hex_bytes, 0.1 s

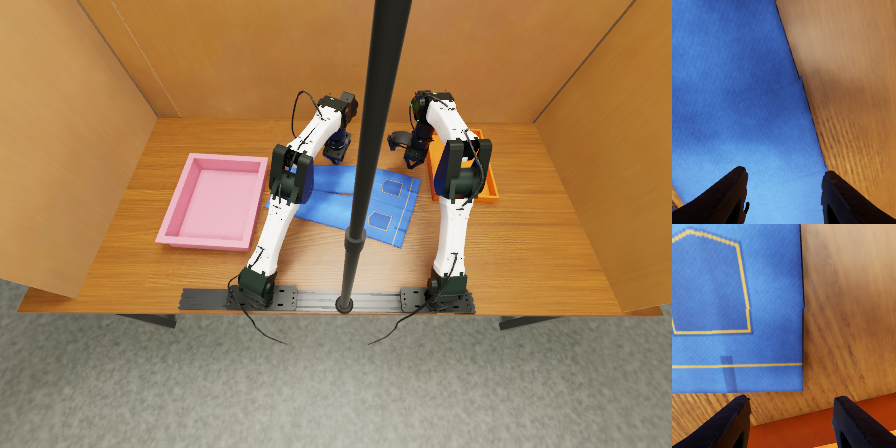R 276 758 636, 1 100 2, 33 -2 94, 40. L 17 770 660, 4 99 16, 36 -16 92, 38. Camera 854, 1 89 46, 100 -2 0

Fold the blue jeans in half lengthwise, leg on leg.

87281C8518117F07B493387480483E83181177794D
